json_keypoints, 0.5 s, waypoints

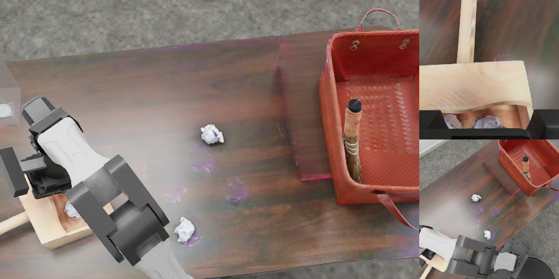R 375 150 29, -3 48 -88, 100 7 0, 36. Camera -55 8 1050, 36 -16 -92, -41 -91 0
{"arm": {"points": [378.9, 92.2, 134.2, 346.6, 147.8, 29.0, 402.9, 152.0, 29.1]}}

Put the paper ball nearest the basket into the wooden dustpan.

{"arm": {"points": [378.6, 95.4, 129.8, 347.1, 152.9, 25.8, 400.3, 156.7, 25.4]}}
